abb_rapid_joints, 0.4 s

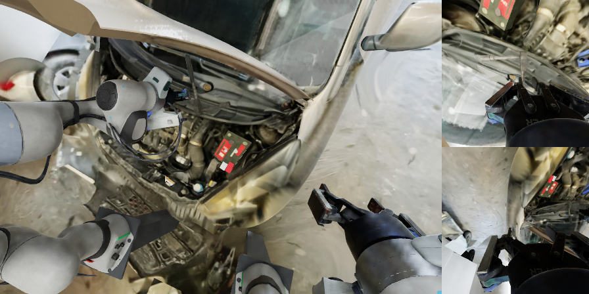R joints -3 -64 -9 -160 -3 125 -5, 345 -362 1204, 48 2 -88, 3 100 3, 87. L joints -4 16 -11 -139 1 184 -34, 586 141 919, 45 -17 -88, -26 92 -31, 32. Camera 305 -181 1631, 17 18 -97, 26 -96 -13
T_ROB_R: MoveAbsJ [-2.8,-63.7,-8.5,-159.7,-3.5,125.4,-4.8], vmax, fine, tool0;
T_ROB_R: g_MoveTo 87.5;
T_ROB_L: MoveAbsJ [-3.8,16.3,-10.9,-139.1,0.7,184.1,-33.6], vmax, fine, tool0;
T_ROB_L: g_MoveTo 31.8;

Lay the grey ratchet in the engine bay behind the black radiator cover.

T_ROB_L: MoveAbsJ [-1.3,21.7,-12.4,-136.0,1.1,188.2,-31.7], vmax, fine, tool0;
T_ROB_L: g_MoveTo 31.7;
